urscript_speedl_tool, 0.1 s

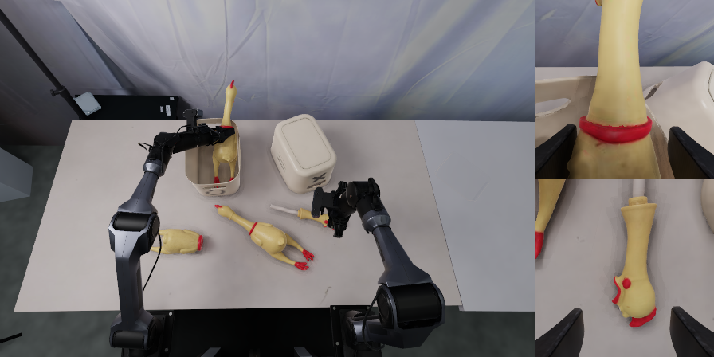R 215 844 241, -9 99 5, 18 -3 98, 61. L -131 827 527, 71 46 53, 68 -62 -39, 65. Camera 974, 2 92 39, 100 -2 0

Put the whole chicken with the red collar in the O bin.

speedl(in_tool([0.003, 0.000, -0.003, 0.00, 0.00, 0.00]), a=5) # right
rq_move(102) # right
speedl(in_tool([0.003, 0.000, -0.007, 0.00, 0.00, 0.00]), a=5) # left
rq_move(87) # left
